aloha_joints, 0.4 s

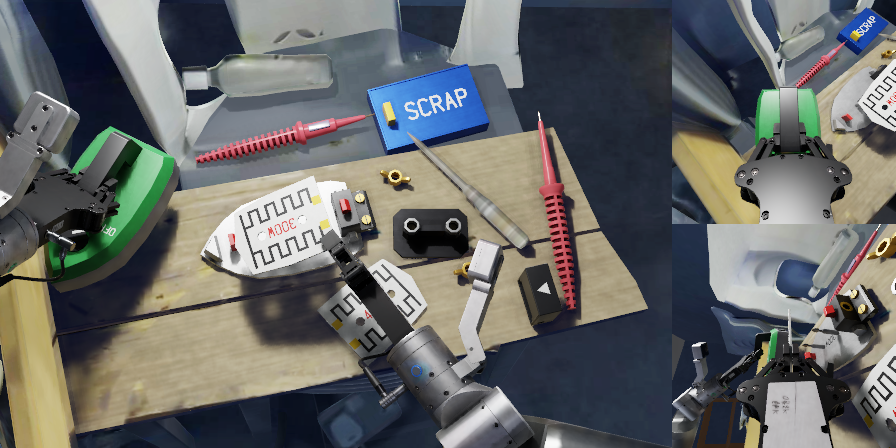R joints 7 30 -62 -107 100 -38 -8, 429 1 155, 92 37 -10, -1 -24 -97, 3. L joints -69 65 81 -93 -69 35 -17, 535 233 196, 54 -46 -71, -65 -76 0, 22. Camera 124 68 1119, 32 -7 -95, -22 -97 0
[-1.209, 1.127, 1.411, -1.631, -1.212, 0.612, -0.293, 0.31, 0.126, 0.532, -1.080, -1.871, 1.738, -0.666, -0.138, 0.04]

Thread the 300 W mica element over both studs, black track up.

[-1.209, 1.127, 1.411, -1.631, -1.212, 0.612, -0.293, 0.00, 0.077, 0.474, -0.969, -1.839, 1.969, -0.614, -0.028, 0.00]
